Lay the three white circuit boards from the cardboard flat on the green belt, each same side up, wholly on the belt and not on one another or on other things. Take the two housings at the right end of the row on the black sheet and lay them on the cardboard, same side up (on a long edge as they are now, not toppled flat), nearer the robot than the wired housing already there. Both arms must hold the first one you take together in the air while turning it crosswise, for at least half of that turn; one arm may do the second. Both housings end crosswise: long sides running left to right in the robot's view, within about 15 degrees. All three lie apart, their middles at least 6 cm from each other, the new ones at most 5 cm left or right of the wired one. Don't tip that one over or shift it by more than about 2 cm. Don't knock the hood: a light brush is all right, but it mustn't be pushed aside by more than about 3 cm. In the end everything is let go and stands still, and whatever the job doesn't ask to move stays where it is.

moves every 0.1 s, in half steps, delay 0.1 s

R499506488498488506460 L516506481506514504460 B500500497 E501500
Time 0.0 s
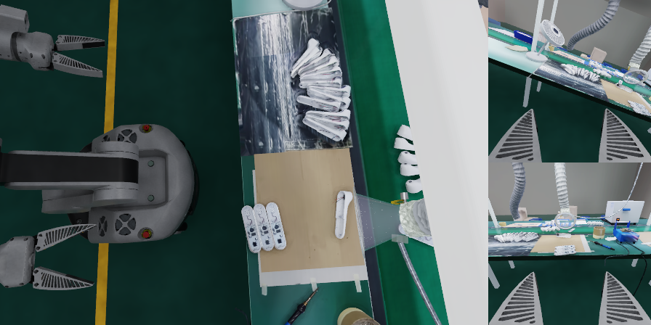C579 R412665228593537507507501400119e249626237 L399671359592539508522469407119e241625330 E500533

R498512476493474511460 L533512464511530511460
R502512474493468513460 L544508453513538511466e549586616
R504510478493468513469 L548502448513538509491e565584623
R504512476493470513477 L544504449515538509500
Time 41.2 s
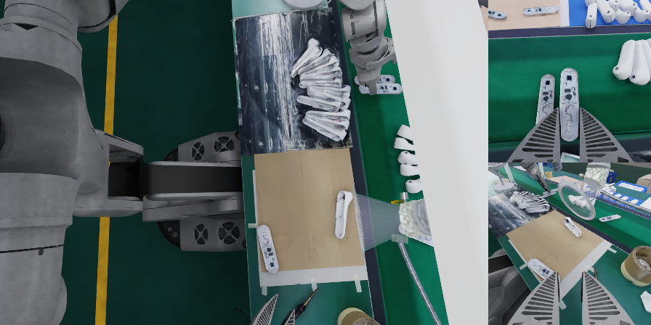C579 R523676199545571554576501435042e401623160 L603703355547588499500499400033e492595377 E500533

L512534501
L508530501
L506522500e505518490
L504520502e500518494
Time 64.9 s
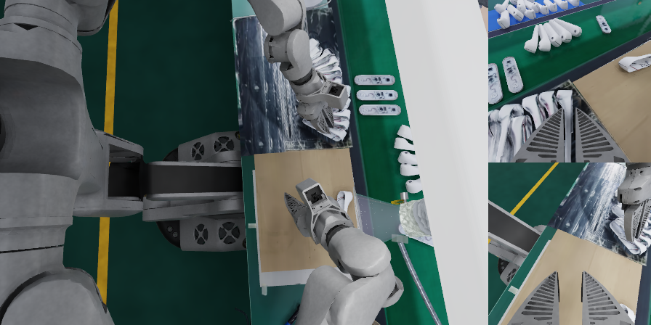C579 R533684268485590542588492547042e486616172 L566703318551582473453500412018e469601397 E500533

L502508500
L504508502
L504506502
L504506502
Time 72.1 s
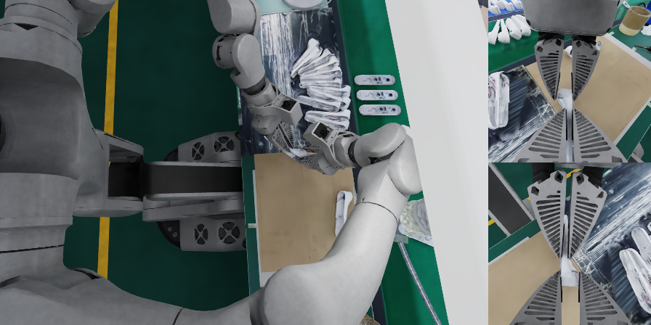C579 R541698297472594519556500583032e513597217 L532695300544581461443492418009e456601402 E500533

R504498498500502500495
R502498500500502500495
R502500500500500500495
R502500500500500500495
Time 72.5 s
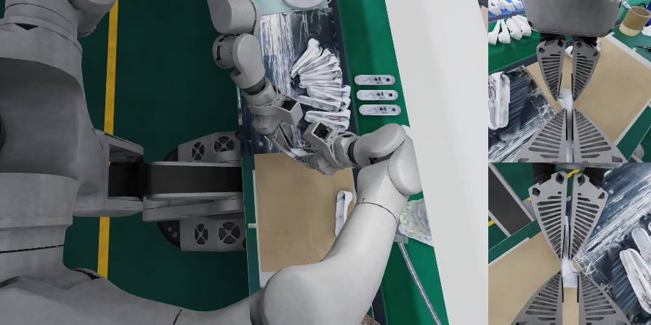C579 R541698297471594519556501583027e513596216 L533695300544581461444492418009e456602402 E500533

R495500486500508500509 L493500487500510502500
R488500469500516500500 L488500475502518502500
R488496455500524500500 L487498463502524500500e517520489
R486496449500528498500e488454423 L487496457500526498500e517524489
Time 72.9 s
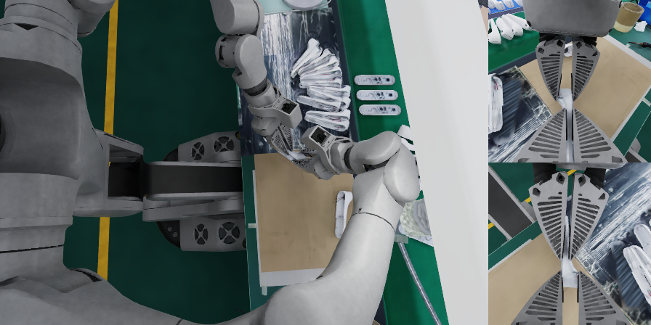C579 R539699293473594521562501579027e512594210 L531695298540582458437492423009e458602402 E500533

R483496442500530498500e480454418 L482500450498528500500
R483492440500532498500 L482500448500532500500
R483492436500534500500 L486498447500534500500
R481494434500536500500 L486498445500536500500
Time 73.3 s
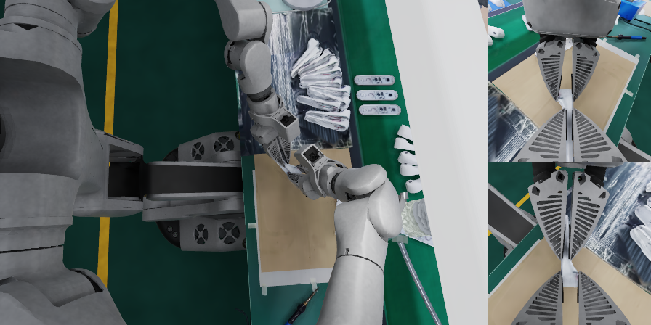C579 R535699282478594526577500564027e508587194 L528695288531581451422492438009e463606399 E500533

R485494433502538498500 L490498445500538498500
R487494433502540498500 L492498443502538498500
R491496433500540498500 L499498442502538498500
R495498431500540498500e438514427 L505496442500540498500
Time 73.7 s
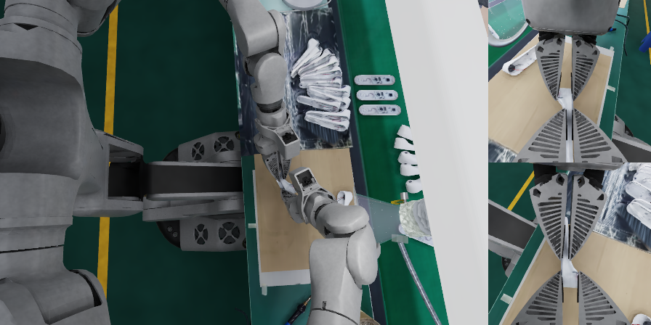C579 R531699270486594531591500541027e499584178 L526696277517581445408493460009e472608393 E500533

R499498434500540498500e435522433 L511494443500540500500
R503502436500542498500 L516494445500538498500
R505506438498540498500 L520496445500536498500
R509504439498538498500 L522496446498536498500
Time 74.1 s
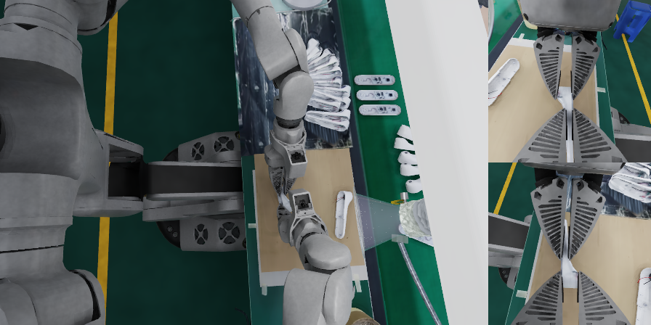C579 R530699258496594534599499515027e487586166 L527697266502582442401493487009e484605383 E500533

R517506443500528498500 L528496448498526498500
R522506448500516498500 L530498450500514498500
R528508452498508498500 L530500454500506498500
R529508458 L529504458
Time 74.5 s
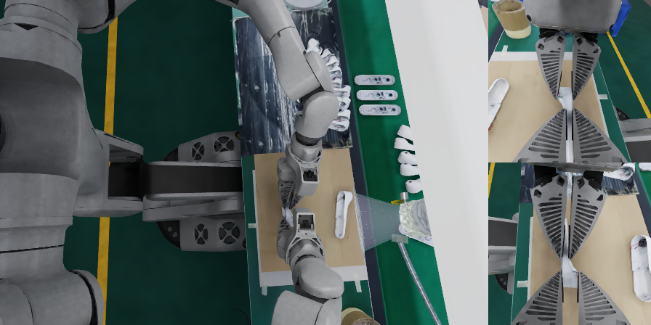C579 R532700248502594534600499499027e479588161 L530698257493581442400493502009e493603374 E500533

R518506473 L518502475
R516506477 L514502479
R518506477 L516504477
R514504481 L514504481
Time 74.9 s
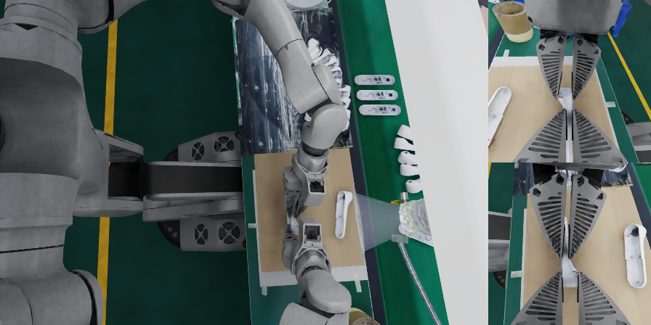C579 R536701242502594534600498497027e477589160 L534699251493581442400493503009e496603367 E500533

R509512491 L507510493
R506516498 L504514498
R502520498 L502516500
R500514498 L500512500
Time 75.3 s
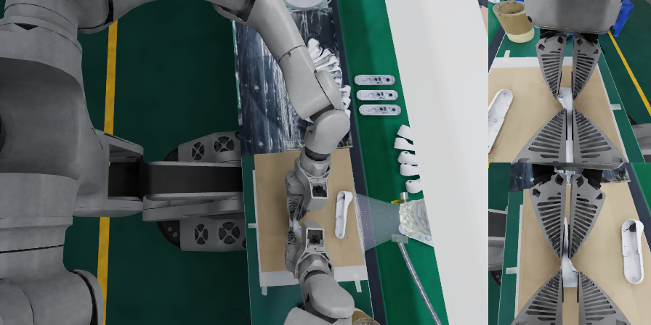C579 R537703240503594534600498497027e477590159 L536701250493581442400493503009e497604365 E500533

R500512498 L500510500
R502514498 L500512500
R502516498 L500512500
R498514498 L498512500
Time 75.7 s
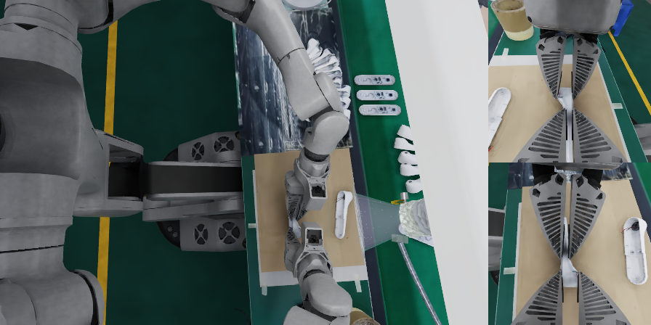C579 R537705240503594534600498497027e478590160 L536703250493581442400493503009e497605364 E500533

R496512498 L496512500e496516502
R498510500500498500524e504492502 L496510500500500498521e496514502
R498506500500498500524e504492502 L496508500502500498521
R506496504500498498514 L500502500500500498513
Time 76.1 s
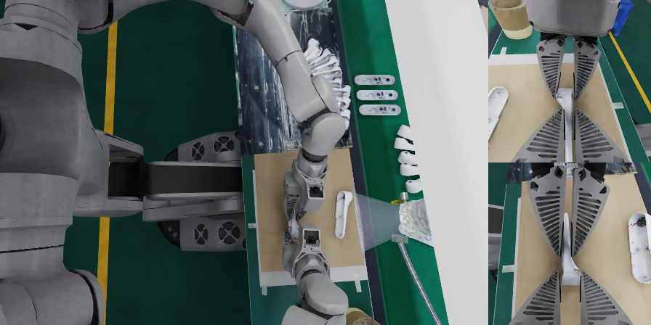C579 R536708239502594533600499497042e478590160 L535704249493581442400494503022e496607365 E500533

R502496506
R500498504
R500498504
hold
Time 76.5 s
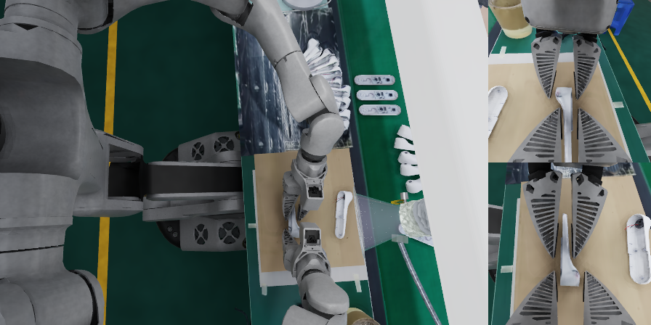C579 R537707240503594533600498498049e478590160 L535705249494581442400494503029e496607365 E500533

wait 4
R499476486 L503474512500500500535
R500452472 L506448525500500500535
R508450452500498500500 L518452546502484500519
R513458441500494500500 L525474560502468500500
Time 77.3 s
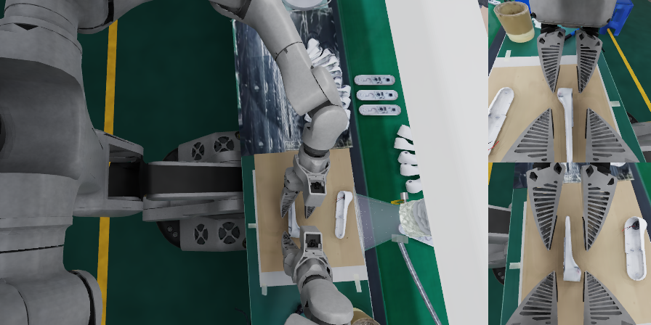C579 R536702237501594534600499499049e475589158 L537699252495581442400495501061e495605368 E500533

R517470437500490500500 L524496572502464502500
R519476433500488500500 L518508574502466504500
R516480431500488500500 L520508572502468502500
R516482431500488502500 L518508572502468502500
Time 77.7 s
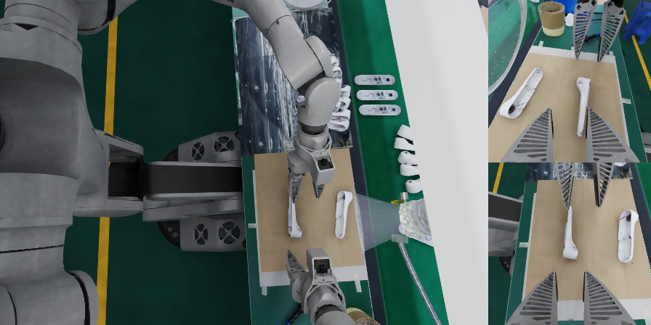C579 R538696225497594534600500507049e469588156 L544695265510582443403497478062e488606379 E500533

R511490457500494500500 L516508572502466502500e455528539
R508498481 L516510572502466502500e455528533
R500500494e504480500 L511514569502468504500
R500502496e510474503 L515512569502468504500
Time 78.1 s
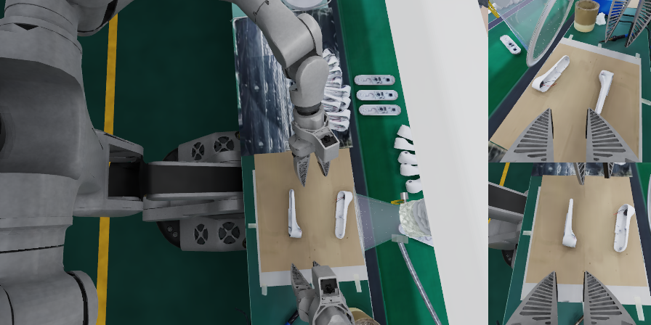C579 R538695218495594534599501511049e468589155 L550695279525582448411498455062e480610386 E500533

R516488499 L517510568502468504500
R508494499 L515512565500468502500
R498502496 L515510565500468502500e470498524
R498502498e510478503 L513512567502468504500e474490522
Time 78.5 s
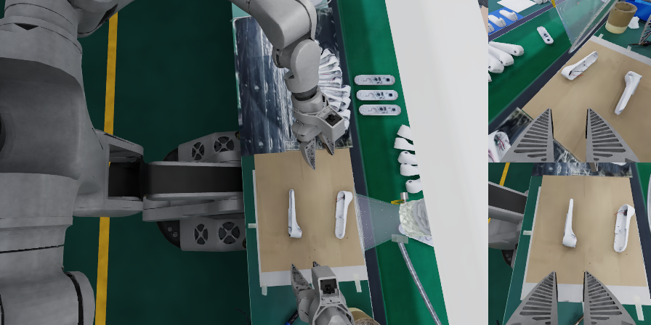C579 R539694218496594534599500511049e468586156 L556695293536582455424498435062e472614390 E500533

R500502498e512474505 L528500572502468500500
R514490503 L529500568500468500500
L521508566500466502500
L523506566500466500500
